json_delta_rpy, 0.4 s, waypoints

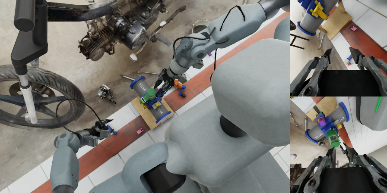R 271 28 338, -5 61 -79, -88 34 33, 40. L 279 291 149, 5 -64 -77, -78 45 -43, 51. Camera 48 229 1376, 21 -13 -97, -53 -84 0

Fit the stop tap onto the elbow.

{"right": {"position": {"x": -11.6, "y": 1.0, "z": 6.3}, "rotation": {"roll": -2.8, "pitch": 14.0, "yaw": -16.9}}, "left": {"position": {"x": 20.1, "y": 41.4, "z": -68.7}, "rotation": {"roll": 9.0, "pitch": -12.3, "yaw": -24.1}, "grip": 0.49}}
